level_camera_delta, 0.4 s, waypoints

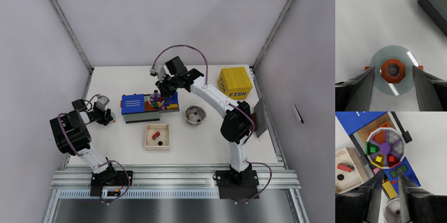R -37 758 560, -64 71 30, 42 -1 91, 23. L -371 941 531, 40 64 66, 85 2 -53, 57. Camera 966, -2 86 51, 100 2 0

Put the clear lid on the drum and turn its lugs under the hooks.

R500500500500501499501 L499500500501500500444
